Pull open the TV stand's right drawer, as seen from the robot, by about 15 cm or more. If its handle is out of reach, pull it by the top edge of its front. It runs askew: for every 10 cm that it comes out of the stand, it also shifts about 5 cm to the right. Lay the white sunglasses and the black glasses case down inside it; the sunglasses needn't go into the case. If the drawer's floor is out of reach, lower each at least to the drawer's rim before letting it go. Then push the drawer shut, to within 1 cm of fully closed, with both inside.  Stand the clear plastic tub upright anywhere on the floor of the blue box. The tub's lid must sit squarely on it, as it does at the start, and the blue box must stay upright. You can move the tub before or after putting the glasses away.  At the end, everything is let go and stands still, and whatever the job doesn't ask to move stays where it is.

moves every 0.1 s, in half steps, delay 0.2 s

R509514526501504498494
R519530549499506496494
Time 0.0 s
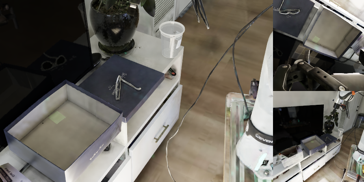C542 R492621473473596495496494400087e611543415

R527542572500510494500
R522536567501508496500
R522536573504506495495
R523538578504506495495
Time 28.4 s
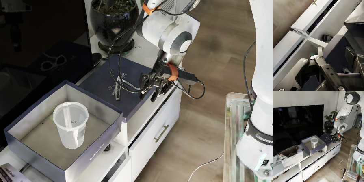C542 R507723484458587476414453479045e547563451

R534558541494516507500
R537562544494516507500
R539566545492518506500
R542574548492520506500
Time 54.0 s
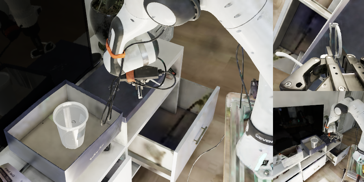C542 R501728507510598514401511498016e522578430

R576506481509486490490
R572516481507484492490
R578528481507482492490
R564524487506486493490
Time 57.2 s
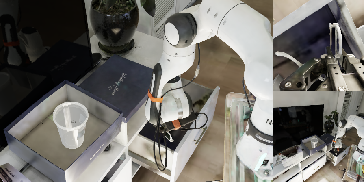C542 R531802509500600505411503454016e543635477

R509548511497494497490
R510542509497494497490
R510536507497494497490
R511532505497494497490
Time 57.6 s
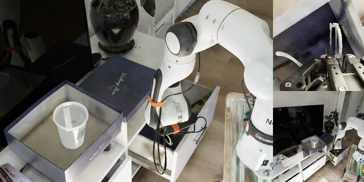C542 R531808511500600504411502454016e545642476

R513530506497494497490
R513530506497494497490
R512526503497494495490
R512520501497494495490
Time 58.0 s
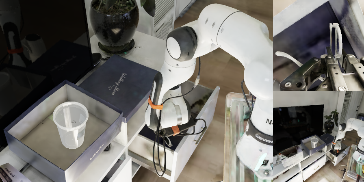C542 R531812511499600505411501454016e546646476

R510514501497494495490e506512500
R510510501497494495490e506508502
R513510500497496495490
R516508501497498495490
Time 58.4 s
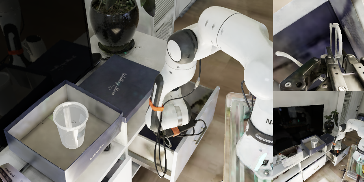C542 R531814512499600505412501453016e546648475

R515508498497498495490
R515508498497500495490
R513508498497500495490
R513508498497500495490
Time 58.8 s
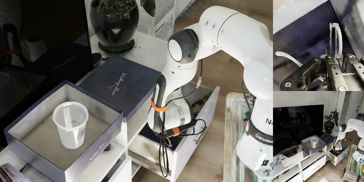C542 R531814512499600505412501452016e547648476

R513508498497500495490
R513508498497500495490
R511508499
R508506500
hold
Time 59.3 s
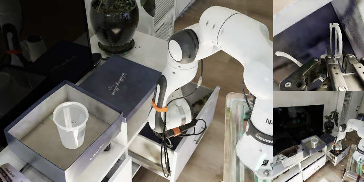C542 R532814512500600504412502452016e547648476

hold
hold
hold
R498500499499498498534
R500500500499498498534
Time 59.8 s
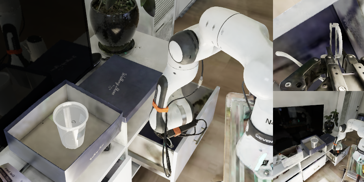C542 R533815512500600504412502452016e548649476

R498498499501500498534
R498498499500500500525
R499498498500500500517
R501498498500500500508
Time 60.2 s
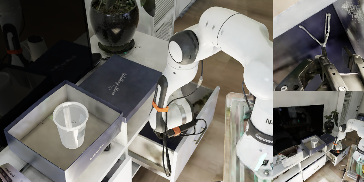C542 R532815512501600503412502452037e548649476

hold
hold
hold
hold
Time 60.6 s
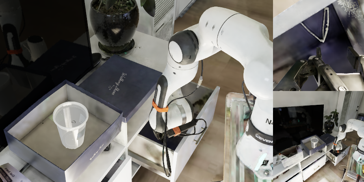C542 R532815512501600503412502452050e547648476

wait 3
R499452496
R499404496
R505360491503508497500
R509328484504516493500
R512358479502514492508
R521352471503522490508
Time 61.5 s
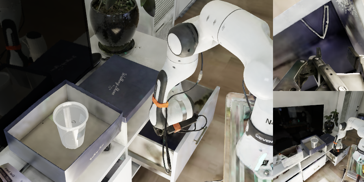C542 R532806513501600505411503454050e546641477

R529348465505530489506
R535334464508536486505
R534322462511538484505
R524360467508526488509
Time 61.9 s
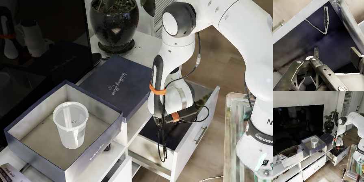C542 R534788511505600506407507464059e540622476

R523358465507528490500
R527354464505532489500
R523338471505540491500
R509324476502544492500
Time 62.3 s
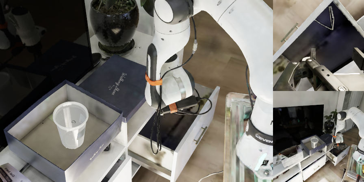C542 R536769509513599510403515479068e532603467

R479322486498546501508
R456326493491548508508
R428350510486548519508
R413372527482546526500
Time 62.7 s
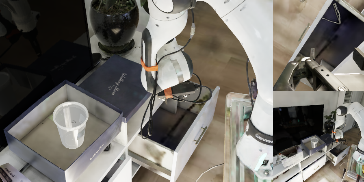C542 R537747510519598510402519500073e529586455

R408408536481538530500
R410436543481532530500
R412460545481526528500
R430478532485518523500
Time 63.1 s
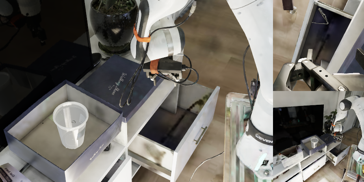C542 R525729514510599499403510521078e535573449

R424486532487516523500
R415490535486518525500
R402490542483518528500
R420494537487514523500
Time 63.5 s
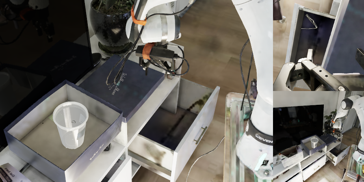C542 R516724520500600492405502530078e539572453

R419496543486514525500
R414496546486516527500
R402494549485518529500
R419496543489514524500
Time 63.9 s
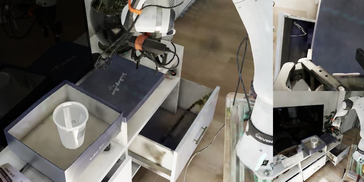C542 R506722525489599487407495537078e541574457

R416496544488514526500
R410496545486516527500
R400496550485518531500
R416498544488514526500
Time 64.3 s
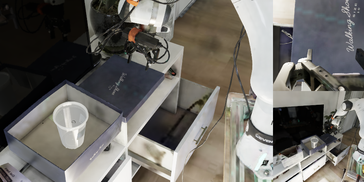C542 R496720531478596483411488544078e542578462

R414500546492514527500
R405502545494516529500
R394502548492518533500
R414502539494514527500
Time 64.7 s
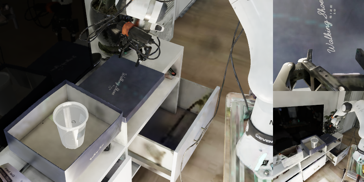C542 R486719537467592481416480551078e542583467

R413508541498512529500
R408510544501514532500
R399512546503514534500
R414512544506510531500
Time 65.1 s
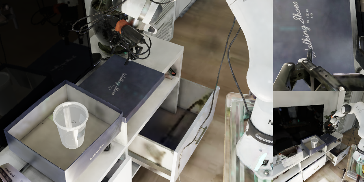C542 R474720541455588482423473557078e543589470

R425514543509508528500
R434512541509508526500e493554517
R439510538509508526500e494550513
R444508536510506522500
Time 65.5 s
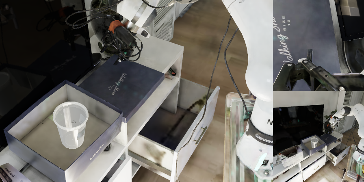C542 R464721545445582484430464562078e542595473

R449508531509506519500
R455506526510504517500
R460504524508504515500
R464504525508504515500
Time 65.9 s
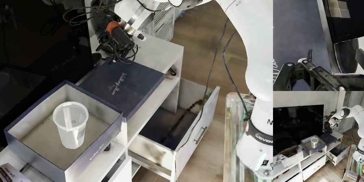C542 R458722548439578487435459563078e541600474

R466502525508504515500
R468502524508504515500
R475502522509504513500
R480502519507504510500
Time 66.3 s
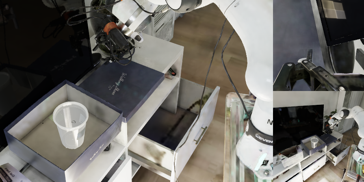C542 R454723549436576489437456563078e541603475

R484500518505504510500
R485498516505502510500
R487498515506502508500
R488498513506502508500
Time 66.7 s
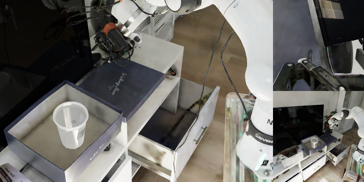C542 R453724550435575490438454564078e541604475

R488498513506502508500
R488498513506502508500
R488498513506502508500
R488498513506502508500
R488498513506502508500
R491500510504502507500
R494500507
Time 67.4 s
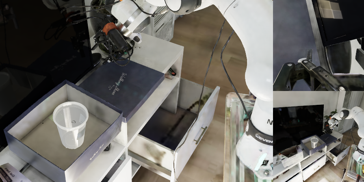C542 R452723551434575491439453564078e541605475

R497500503
hold
R498498501
hold
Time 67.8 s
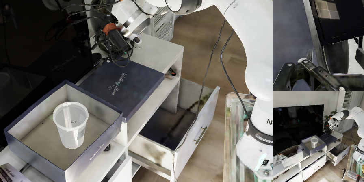C542 R452723552432573492440451563078e541606476

R486512511498506499500
R475524520493510496500
R467534526491512495500
R465538527492512493500
R466538525494506492500
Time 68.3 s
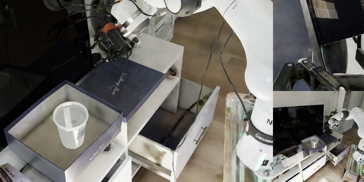C542 R450724553431572493442451565078e541608476

R469534526496504493500
R470530523496502493500
R475528516496500493500
R477528508496498493500
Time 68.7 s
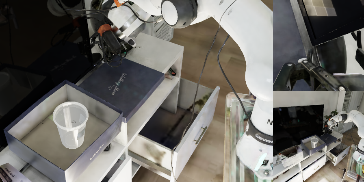C542 R446728557431572495445452569078e539617476

R479528502496498493500
R480526498496496493500
R481524494496496493500
R487518494496496493500
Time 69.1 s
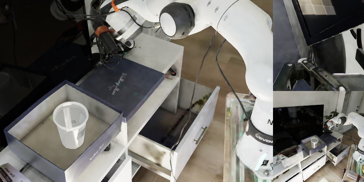C542 R443732560431572496446452569078e539625476

R488516492496498493500
R488516492496498493500
R486518490496498493500
R484520489496496493500
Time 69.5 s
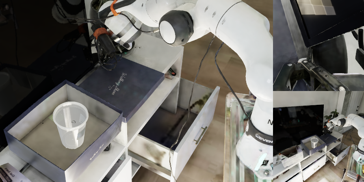C542 R441734560431572496446452569078e539631475

R489516488496496491500
R493512490496496491500
R495508488496498491500
R497504489494498492500
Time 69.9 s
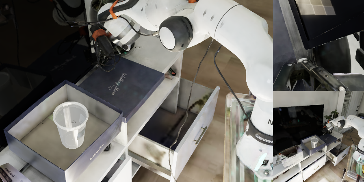C542 R439736560431572496446451569078e538634474

R499504489494498492500
R499504489494496492500
R500506487494496492500
R500506487495496490500
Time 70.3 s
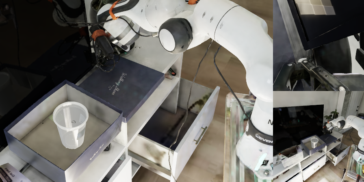C542 R439736560430572496446451569078e538636474

R501506488496498491500
R501504488496498491500
R501504488496498491500
R501504488496498491500
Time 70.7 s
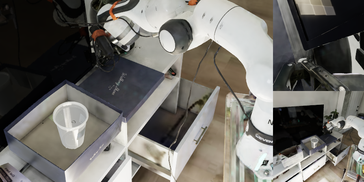C542 R439736560430572496446451569078e538636474

R501504488496498491500
R501504488496498491500
R501504488496498491500
R500504487496498493500
R500500492495498494500
R501498496
R502496499
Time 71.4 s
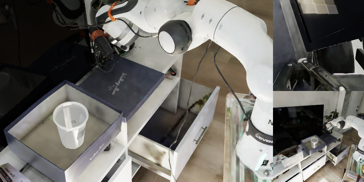C542 R439737559433574495444453569078e538636473

hold
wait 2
R502498499
R503500497
R503500497
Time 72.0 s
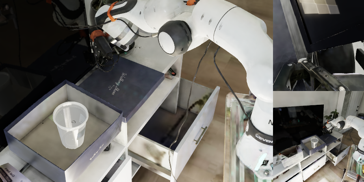C542 R439737559433574495443455569078e538636473

R505500497
R505500497500500500493
R506502495500500500493
R506502495500500500460
R506504495500500500460
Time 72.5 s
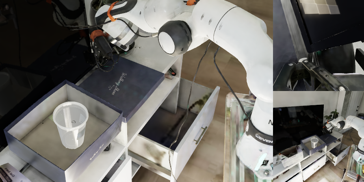C542 R439737558434574494443455569073e538636473

R506504495500500500460
R506504495500500500460
R506504495500500500460
R506504495
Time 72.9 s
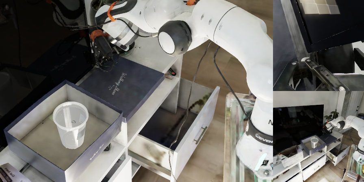C542 R439737558434574494443455569070e538636473

R506502495
R505502497
R503502497
R503502497
R502502499
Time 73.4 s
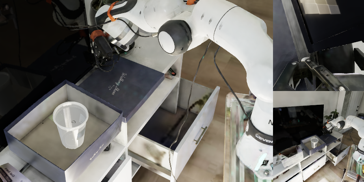C542 R439737558434575494443455569070e538636473

hold
hold
hold
hold
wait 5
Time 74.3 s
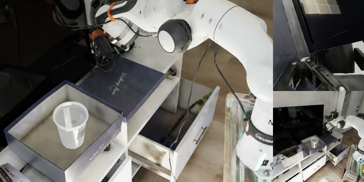C542 R439737558434575494443455569070e538635473

hold
hold
hold
hold
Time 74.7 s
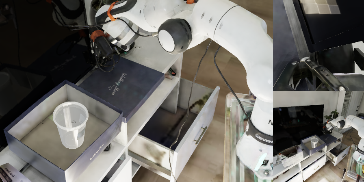C542 R439737558434575494443455569070e538635473

hold
R500492506505504497490
R500480513508510494490
R505474520513512491490
R505468520514514489490
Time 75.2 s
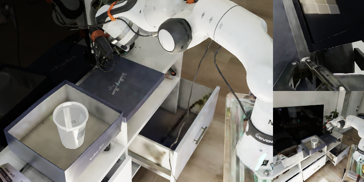C542 R439737559434575496444454569070e537634473

R506464521513516491490
R508460521513520491490
R510458515510524493490
R512458510506530493490
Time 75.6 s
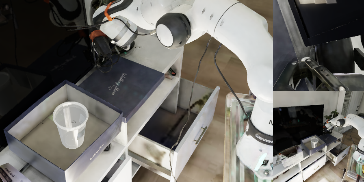C542 R441736562437577506448452570070e535629472

R513458506502532494490
R512458501499534496490
R509460498495536496490
R507462496492538498490
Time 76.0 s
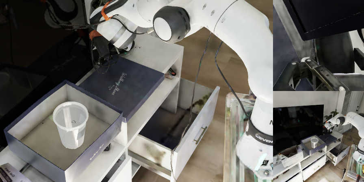C542 R445734564441579518456450575070e533622471

R505464497490540497490
R503464497490540499490
R502466499490538499490
R501468498489538501490
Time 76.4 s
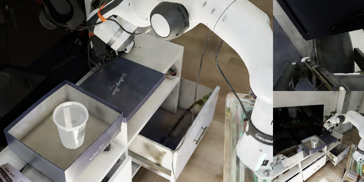C542 R448733563447581526469454583070e530617468

R501468498487536500490
R500468500487534502490
R500468500489534503490
R500470500489532501490
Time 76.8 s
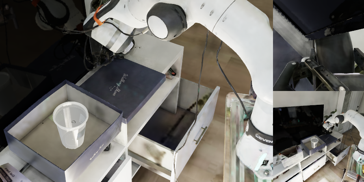C542 R450731562453583530482458589070e527615465

R500470500489532501490
R496470501489530501490
R494470500489530501490
R492468500489528501490
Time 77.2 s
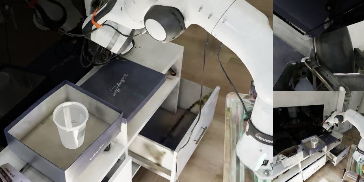C542 R453730561458585532496463593070e525613461

R497466497489524503490
R502464494487520502490
R517458490484516504490
R529454486480512503490
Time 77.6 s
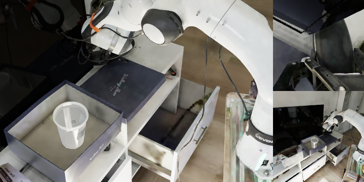C542 R456730561464587534509466594070e523611459

R545448480478508504490
R548442477476506503490
R547440476477504506490
R538442478482500505490
